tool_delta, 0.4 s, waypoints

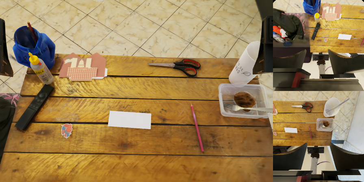R 305 390 265, -1 88 47, 100 1 0, 87. L -307 393 256, 0 89 45, 100 -1 2, 87. Camera 698, 1 88 47, 100 -1 0

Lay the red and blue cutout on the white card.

L493505513501490497487
